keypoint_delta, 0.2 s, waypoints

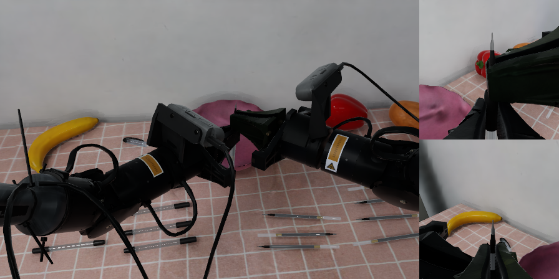R 22 351 383, -81 9 58, 58 18 79, 4. L 5 376 379, 74 18 65, 67 -8 -74, 9. Camera 557, -5 71 70, 100 7 0

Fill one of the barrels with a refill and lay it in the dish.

R500502497503492506497492498 L500499500497502503503502497
